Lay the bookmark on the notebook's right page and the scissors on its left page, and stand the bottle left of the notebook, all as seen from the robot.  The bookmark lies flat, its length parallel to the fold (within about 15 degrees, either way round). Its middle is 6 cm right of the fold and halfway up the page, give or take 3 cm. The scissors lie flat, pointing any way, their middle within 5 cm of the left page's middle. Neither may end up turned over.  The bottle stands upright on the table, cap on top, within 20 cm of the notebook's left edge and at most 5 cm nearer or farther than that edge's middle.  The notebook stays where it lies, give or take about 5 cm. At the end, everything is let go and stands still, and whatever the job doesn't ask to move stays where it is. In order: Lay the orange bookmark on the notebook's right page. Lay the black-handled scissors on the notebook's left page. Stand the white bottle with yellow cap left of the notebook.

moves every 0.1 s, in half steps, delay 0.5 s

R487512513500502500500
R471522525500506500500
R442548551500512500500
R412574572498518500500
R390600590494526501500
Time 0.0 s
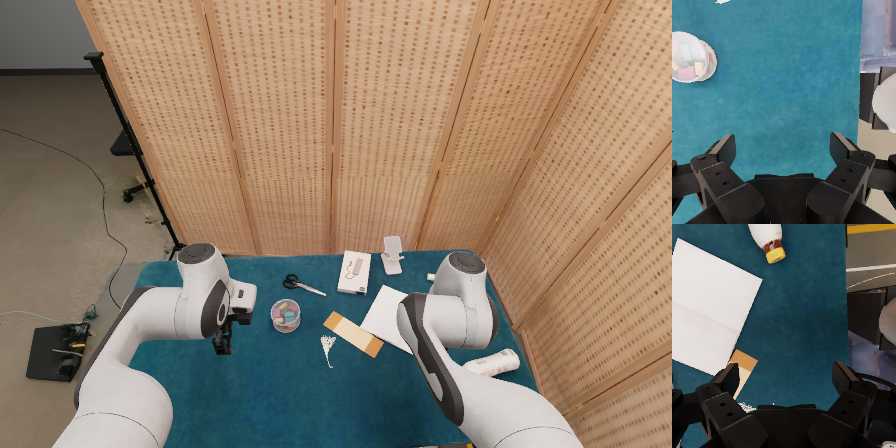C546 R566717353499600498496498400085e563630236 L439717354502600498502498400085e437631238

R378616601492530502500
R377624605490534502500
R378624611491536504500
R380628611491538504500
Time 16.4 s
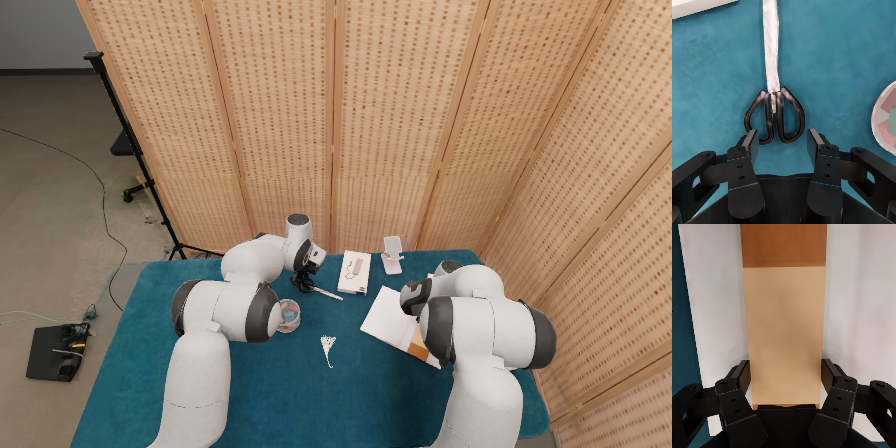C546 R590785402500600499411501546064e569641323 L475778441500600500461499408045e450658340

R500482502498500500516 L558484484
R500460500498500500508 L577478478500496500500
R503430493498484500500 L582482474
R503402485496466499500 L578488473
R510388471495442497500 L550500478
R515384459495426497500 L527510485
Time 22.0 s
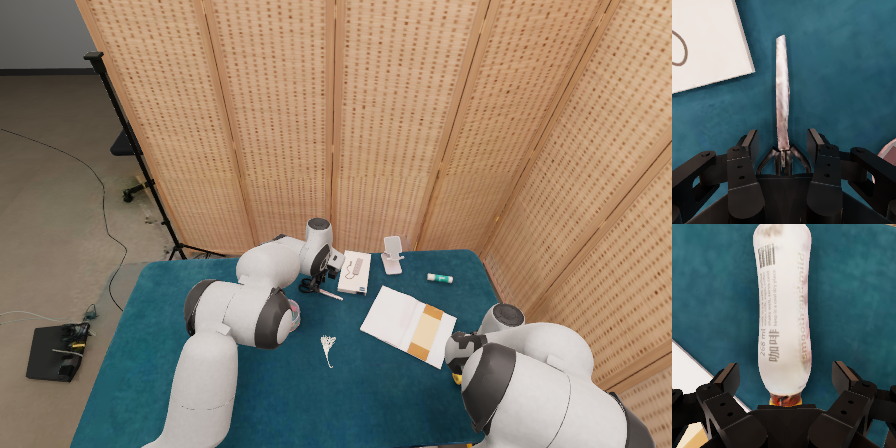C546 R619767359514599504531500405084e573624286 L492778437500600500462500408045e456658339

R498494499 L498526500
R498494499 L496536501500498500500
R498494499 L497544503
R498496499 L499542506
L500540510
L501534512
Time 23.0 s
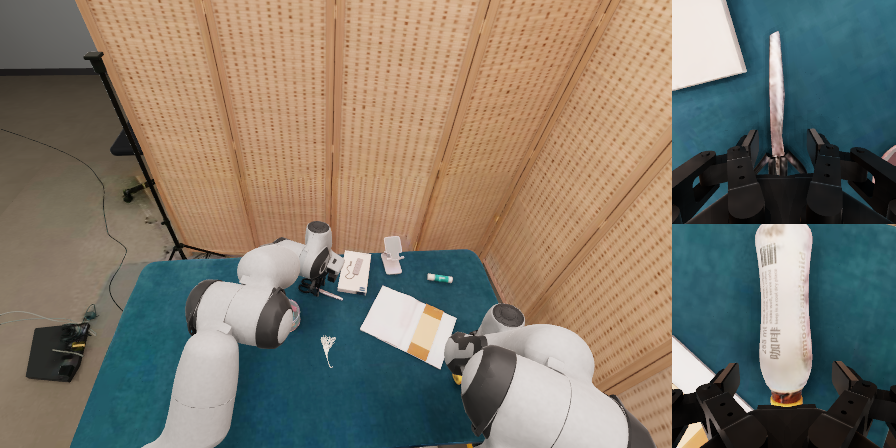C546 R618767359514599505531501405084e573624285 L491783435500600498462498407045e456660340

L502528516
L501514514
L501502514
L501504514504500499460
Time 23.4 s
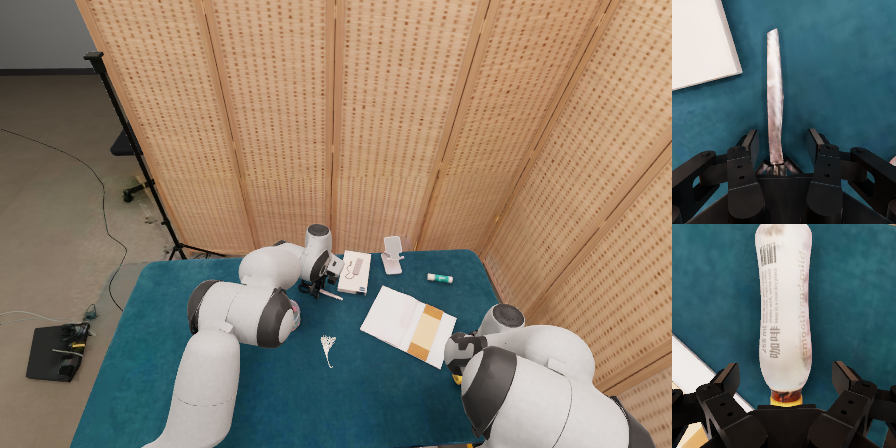C546 R618767359513599505531501405084e573624284 L491785435500600498462498407045e456661341

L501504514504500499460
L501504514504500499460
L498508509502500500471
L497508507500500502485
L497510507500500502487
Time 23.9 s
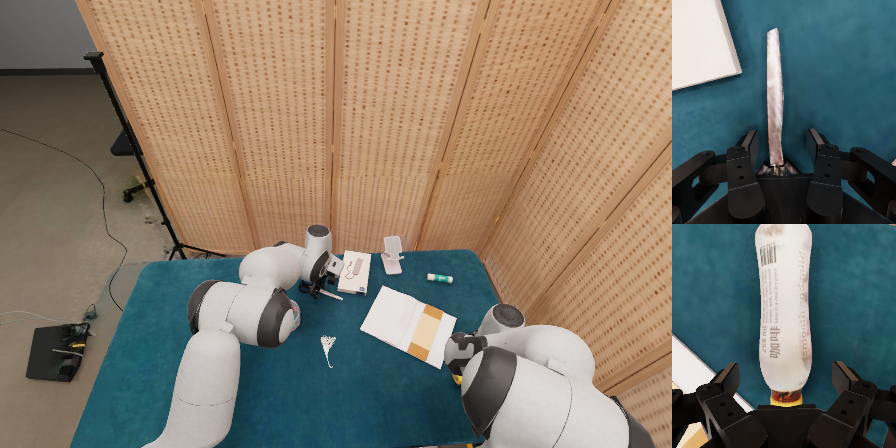C546 R618767359513599505531501405084e573624284 L491785435500600498462498407043e456661341

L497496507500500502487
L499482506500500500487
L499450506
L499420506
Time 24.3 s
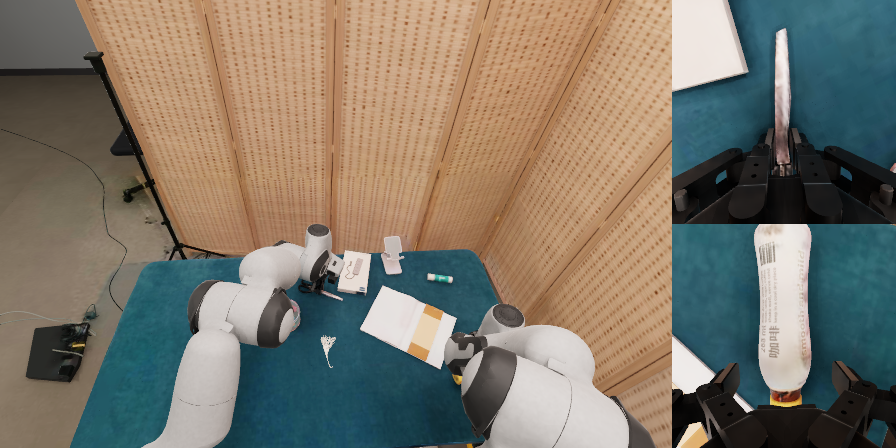C546 R618767359513599505531500405084e573624284 L492785436500600499462500407013e456661341

L499402506
L499396504
L500426502
L502460500
L503488497
L503506497
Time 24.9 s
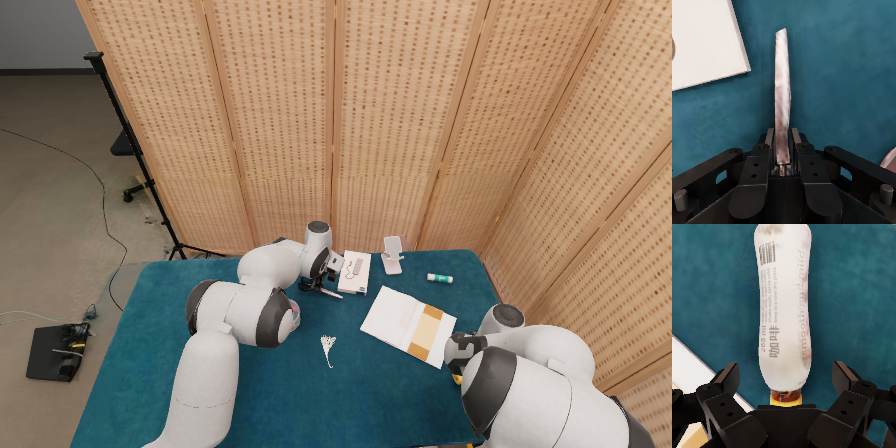C546 R618767359513599505531500405084e573624284 L491778437499600499462499407013e456658339

L503508497
L504506499
L504504501
L505502503
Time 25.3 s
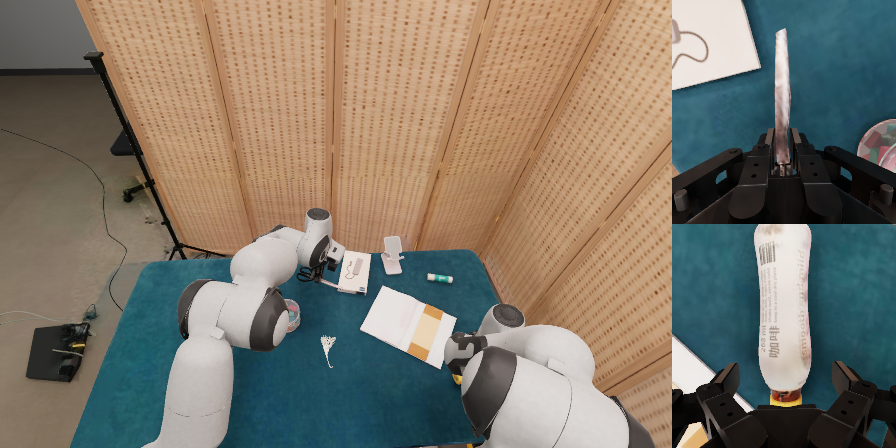C546 R618767359513599505531500405084e573624284 L491767437499600500462500407013e455654336

L505502503
L505502503
L505502503
L505502503
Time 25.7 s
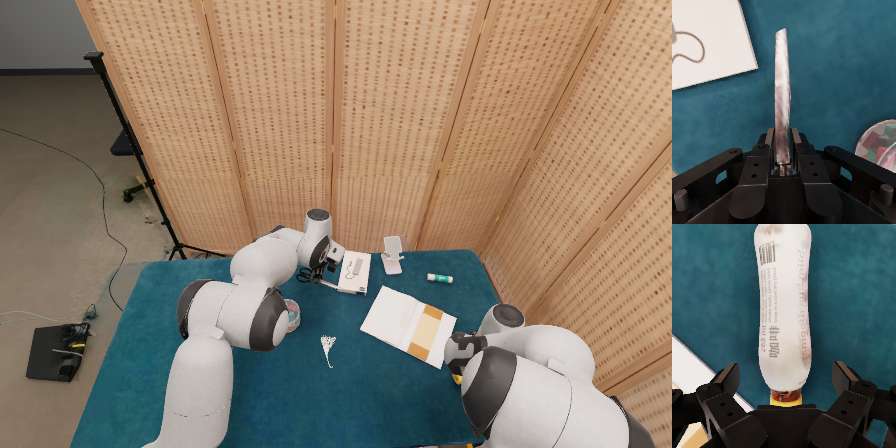C546 R618767359513599505531500405084e573624284 L491768437499600499462499407013e455654336

L505502503
L505502503
L505502503
L505502503
L505502503
L505502503
L503502503
L503502503
L501502504
L501500504
L501500504
L501498504
L501498504
L518490498502494500490
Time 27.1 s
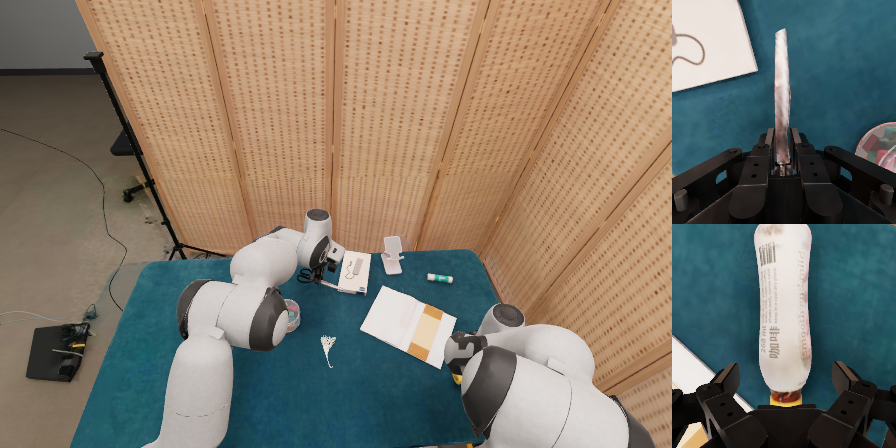C546 R618767359513599505531500405084e573624285 L491768436500600499463499407013e455654336

L535480492502488500490
L571464477502472501490
L602450461500458502490
L627446447501444504490
L636444439499436504490
L631456438499430506490
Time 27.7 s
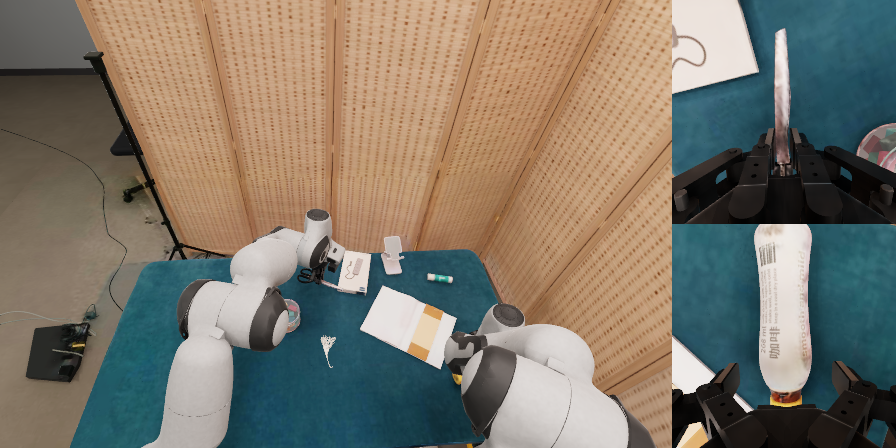C546 R618767359513599505531500405084e573624285 L493768436501600499463500407013e456654335

L623468440499426506490
L617484446499424506490
L613496448499422504490
L616510452499424504490
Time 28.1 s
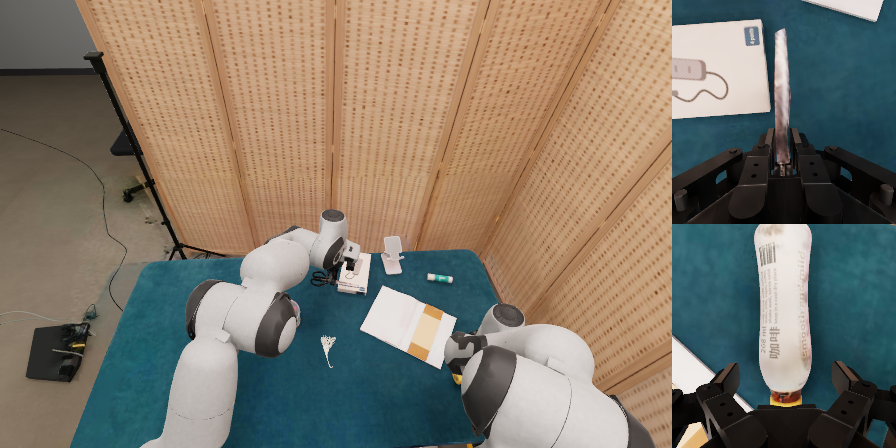C546 R618767359513599505531500405084e573624285 L511763431502600500487500401013e462653333

L619522457499426504490
L611544463499432506490
L602562472499438506490
L574580482499450506490
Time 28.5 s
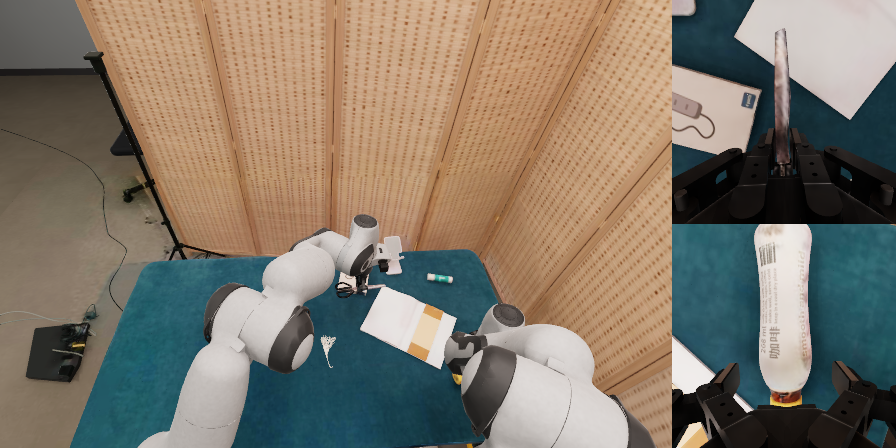C546 R618767359513599505531500405084e573624285 L530760423502600500519500402013e470653329

L550590494499460506490
L526586506501472504490
L511576514503482503490
L504554516505490503490
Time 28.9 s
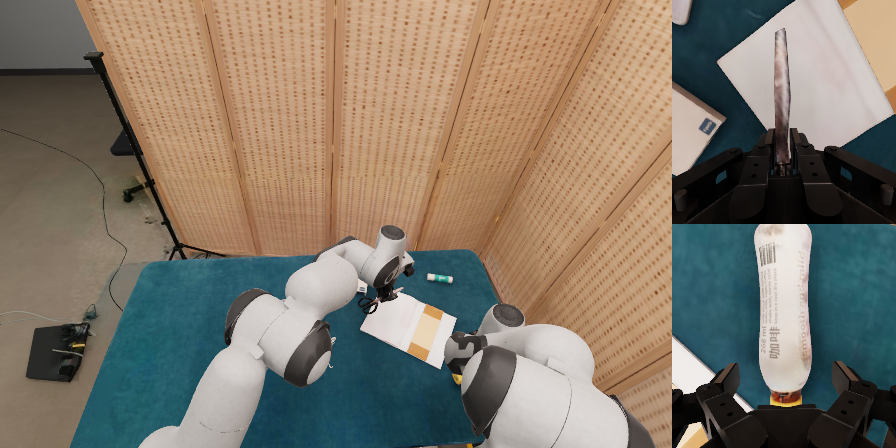C546 R618767359513599505531500405084e573624285 L551765413502600500556499417013e480658327

L501536514505492503490
L503514512505494503490
L502504510505494503490
L502504510505494503490
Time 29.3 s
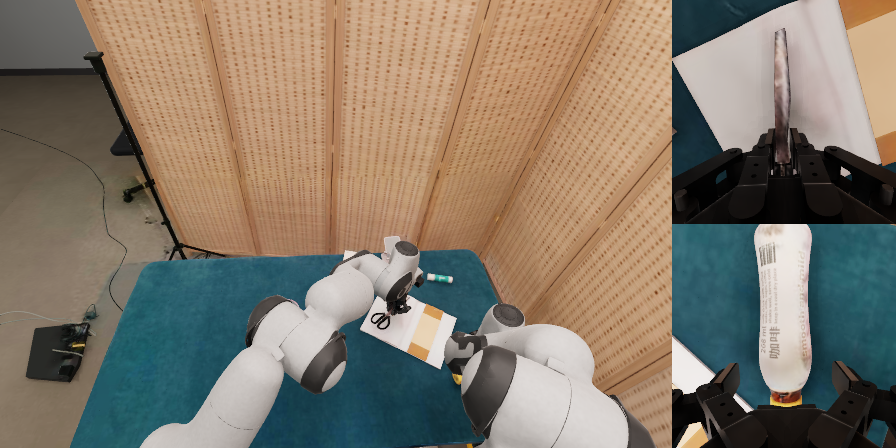C546 R618767359513599505531500405084e573624285 L558779410501600498567498426013e486666328

L502504510505494503490
L502504510505494503490
L502504510505496503490
L502504510505496503490
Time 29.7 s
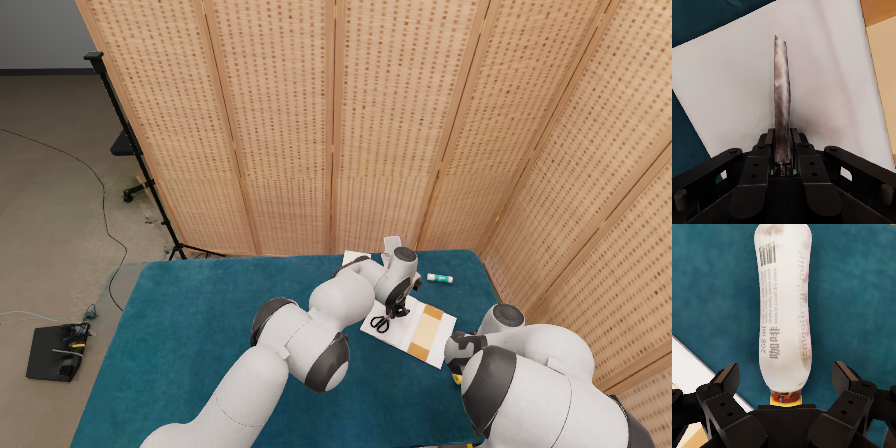C546 R618767359513599505531500405084e573624285 L557783411501600498568498427013e487670329

L502504508
L502504508
L501504506
R505520505 L501504506502496501531
R510540508 L501504506502496501531
R514564509 L499482506502496501531
R516582506 L499460504503496503521
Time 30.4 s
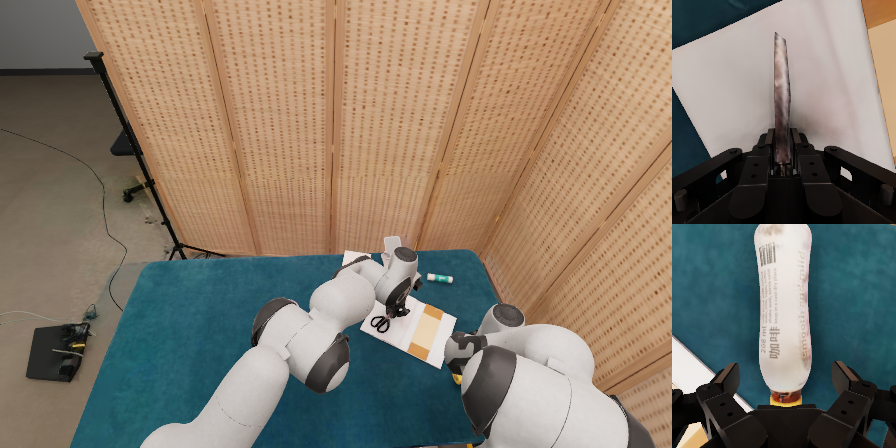C546 R618767359513599505531500405084e573624285 L558783411501600499568498427013e487670329

R517582504 L490412500503500503511
R519576504 L477370491501504504500
R518558506 L448338471501510504500
R516542506 L420322455501516504500
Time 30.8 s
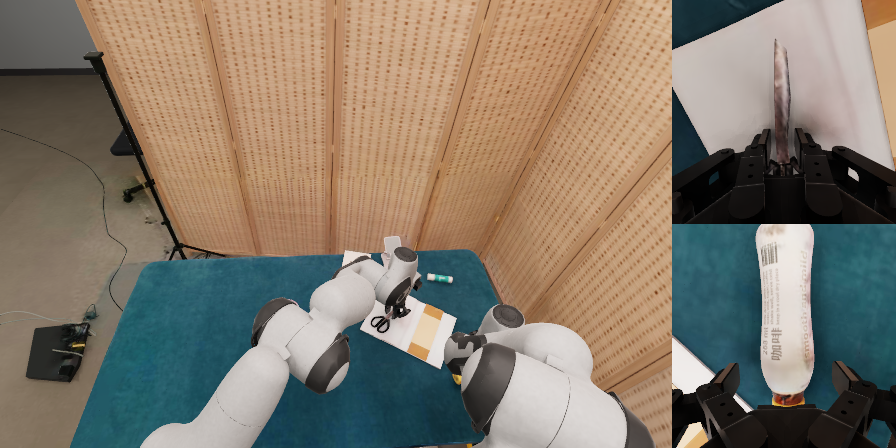C546 R618769360513599506531502405084e574625289 L558783411501600499568498427035e487670329

R514524505 L379338434499522504507
R509510504 L346362415497524505507
R509502502502500500460 L320396401497528505510
R507500503502500500460 L308424392497528505500
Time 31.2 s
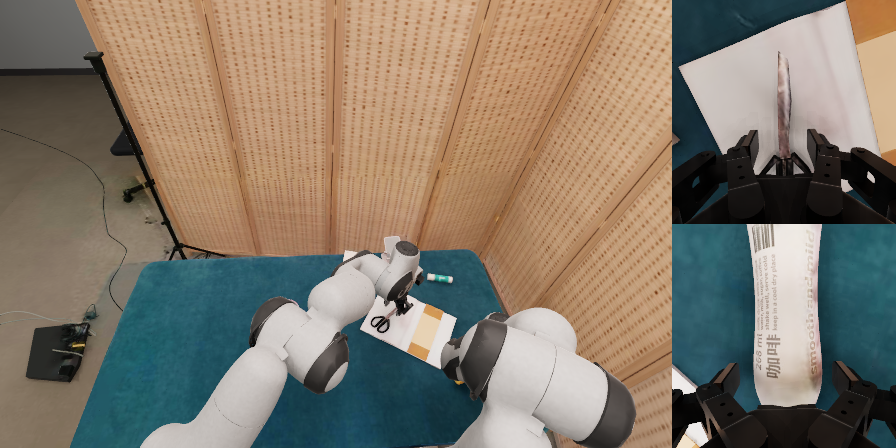C546 R619781360513599505531501405084e577629299 L559771413502600500568499427045e484664327

R506500501502500500460 L306440386499530504508
R506500499500500500460 L310450383500532502505
R506502499500500500460 L312450382500534502509
R506502499500500500460 L314450384502534501505
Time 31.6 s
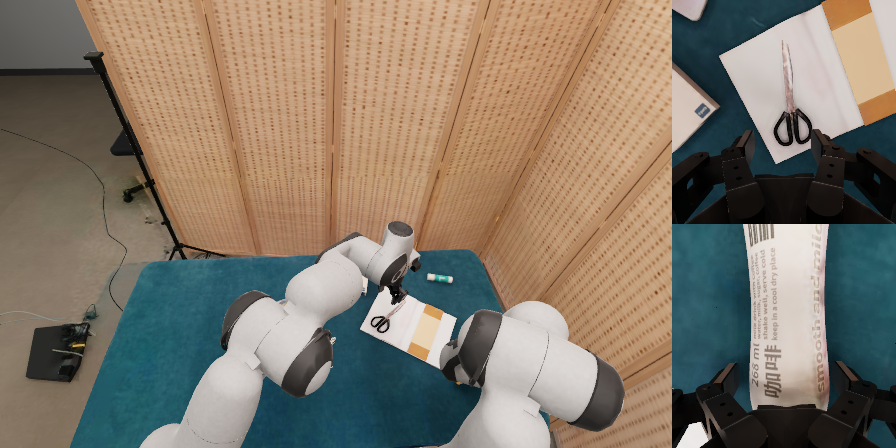C546 R620784360513599504531500405084e579631304 L548751409503600501561499421052e476649320

R506488499500500500460 L316448385502534501509
R506474499 L319448387504534499500
R506442499 L319450387504534501508
R506410499 L319452387502534501500
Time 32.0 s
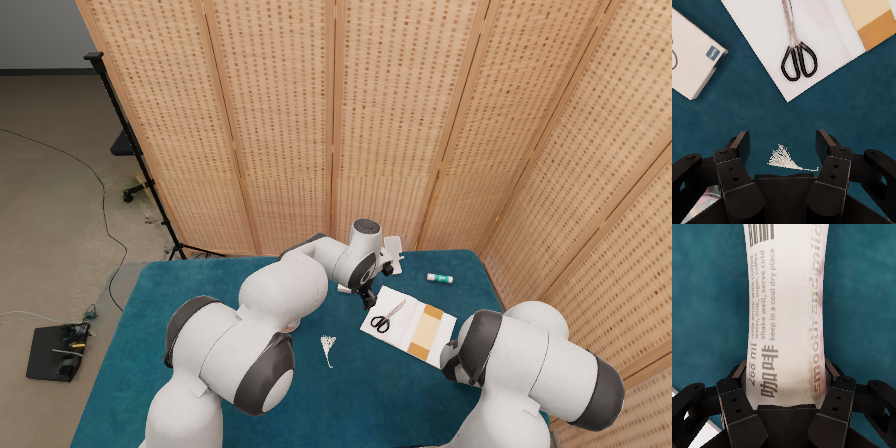C546 R620783361513599505531500405061e579631304 L523742398502600498549498413060e461633307

R504388501 L318452385503532503508
R502376500 L320454384503532503500
R501402496 L323454386503532503508
R498434492 L325456385503530503500
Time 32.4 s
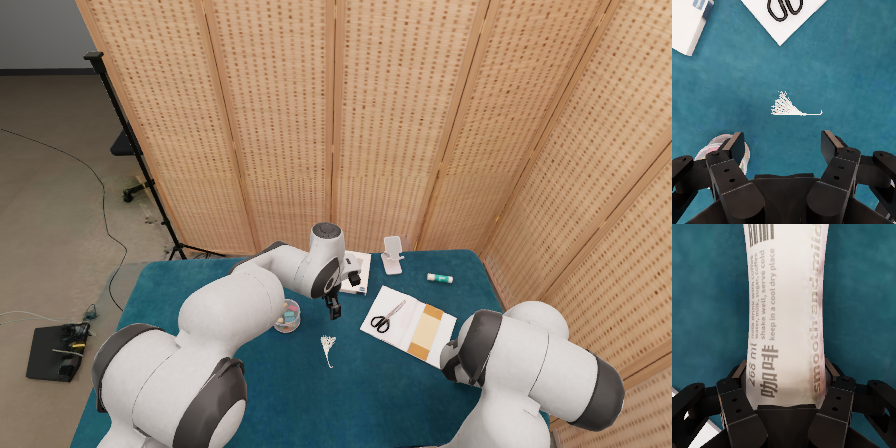C546 R620783361513599504530500405061e578630302 L495733385503600498532497405070e445624287

R497464488 L330460388503528503506
R496484484 L339462392503526505500
R496490482 L367472406503520505500
R498490484 L394482418503516505500
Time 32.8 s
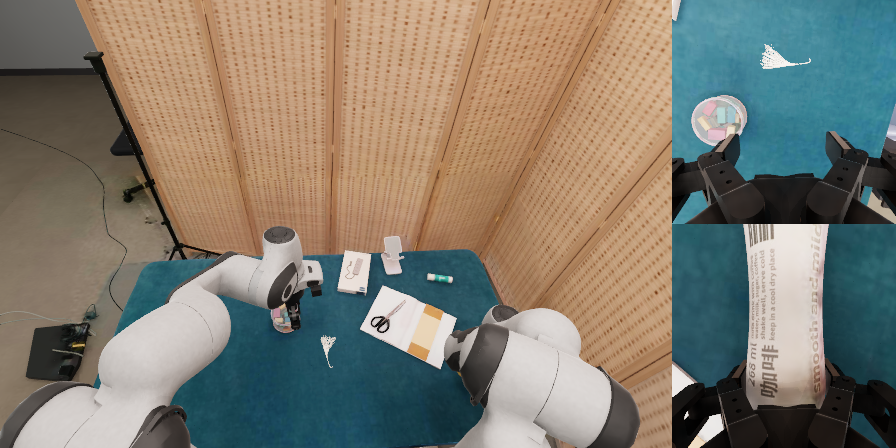C546 R621771362513599504529500404061e576627294 L471725374504600497518496402078e432623268

R499488488 L436496439503512505500
R502486489 L465508457501510506500
R502484491 L482516467500508508500
R502484491 L486518475498506509500
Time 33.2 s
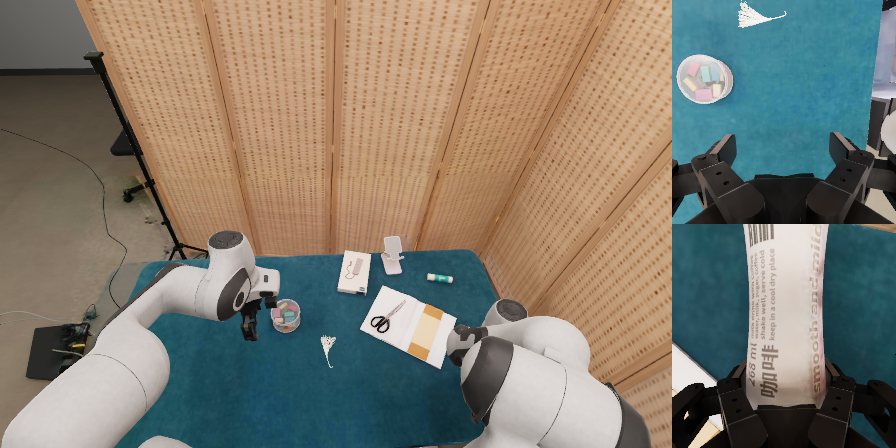C546 R621768362513599505530501404061e574625289 L447718362505600497507497400084e423627250

R502484491 L486518477498506509500
R502484491 L486516477498506509500
R502484491 L486516477500506508500
R502486489 L486516477500506508500
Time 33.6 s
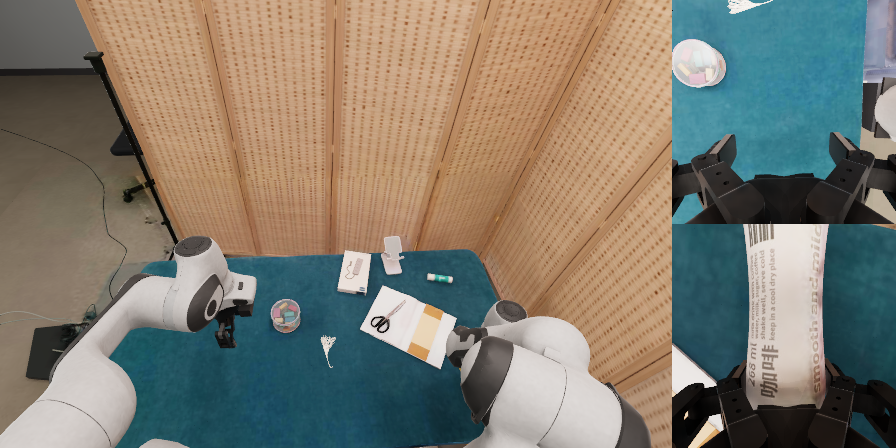C546 R621768362513599504530500404061e574625289 L441715357507600499504498400084e421631241

R502488491 L486516477500506508500
R500492492 L485514479500506508500
R501496494 L485514479500506508500
R501498496 L489512480499504506500
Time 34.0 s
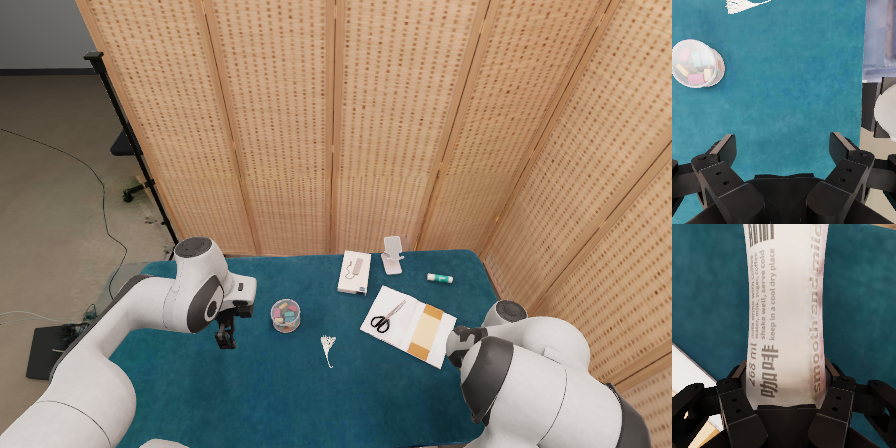C546 R621768362513599504530500405061e574625288 L441715357507600498504498400084e421631241

R503500497 L491508481499504506500
R503498497 L492506483501504506500
L492506483501504506500
L492506483501502506500
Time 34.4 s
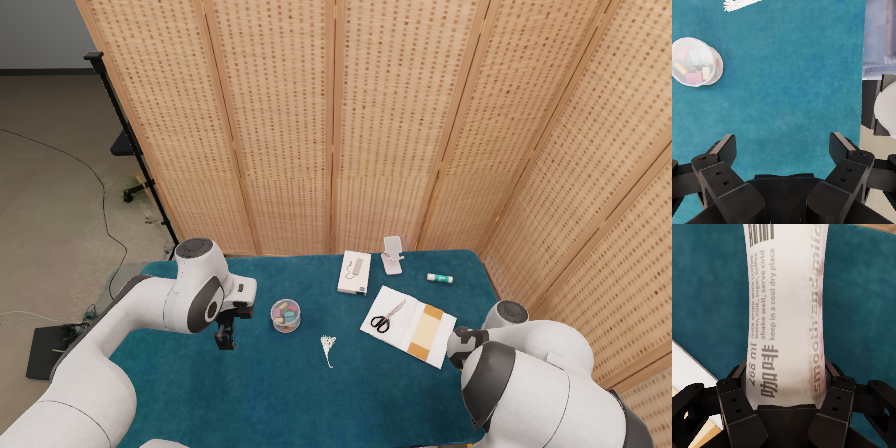C546 R621766361513599505531501405061e574624286 L440716357505600498503498400084e421631241

L492506483
L494506483
L494506483
L494506483
L494506483
L492506483
L496504484
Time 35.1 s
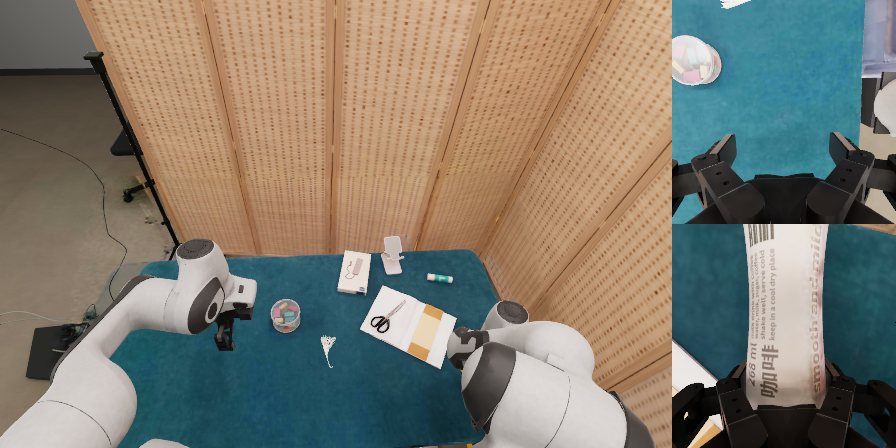C546 R621766361513599505531500405061e574624286 L440716357505600498503498400084e421631241

L499502488
L498500492
L499500494
L499500494
